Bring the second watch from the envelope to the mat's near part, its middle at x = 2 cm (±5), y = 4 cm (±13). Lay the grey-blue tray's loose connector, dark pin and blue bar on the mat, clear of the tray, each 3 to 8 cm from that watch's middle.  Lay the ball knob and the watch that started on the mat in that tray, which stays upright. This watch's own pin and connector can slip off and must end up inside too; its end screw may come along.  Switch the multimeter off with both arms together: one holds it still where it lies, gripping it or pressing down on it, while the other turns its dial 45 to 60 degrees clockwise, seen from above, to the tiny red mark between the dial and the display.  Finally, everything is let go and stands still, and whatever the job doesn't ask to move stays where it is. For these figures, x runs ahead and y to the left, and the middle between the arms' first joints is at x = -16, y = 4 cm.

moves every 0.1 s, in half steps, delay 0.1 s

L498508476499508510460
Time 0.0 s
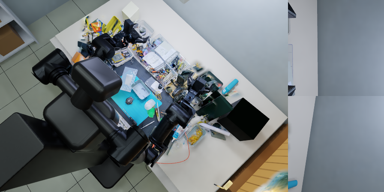C573 R581750358557528577581499441107e496748253 L496752437576528559561499421107e394748349

L497518454501518520460
L496520438502524526460e449486539
L495524431502524530460e451482547
L495522429502526530460
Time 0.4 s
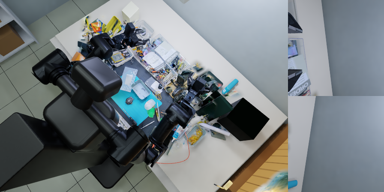C573 R581750358557528577581499441107e496748253 L495756428577540549551507414060e388747353

L497520428502526528460
L497518432502526528474
L499520430502526530487
L499518432502526528500
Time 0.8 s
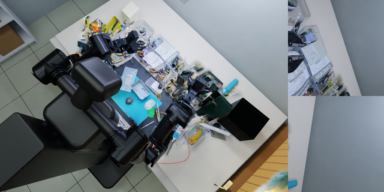C573 R581750358557528577581499441107e496748253 L494762413574557535532516407015e383743361

L499516430502528528500
L497518432502528528500
L501516432502526528500
L499518432502526528500
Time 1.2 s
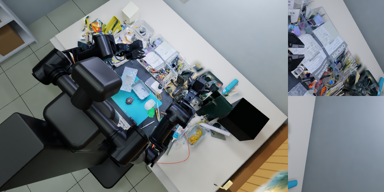C573 R581750358557528577581499441107e496748253 L492767399565572523510521403013e385739371

L501516430502528528500
L497518432502528528500
L498518438504526528500
L490520443506526534500e571406601
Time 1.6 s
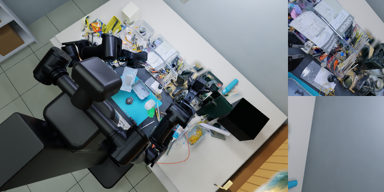C573 R581750358557528577581499441107e496748253 L492772384554584511488520403013e393732382

L488520435505530538500e590406586
L488522435505530538500e602410567
L492522439507530537500e607422544
L500518448508526531500
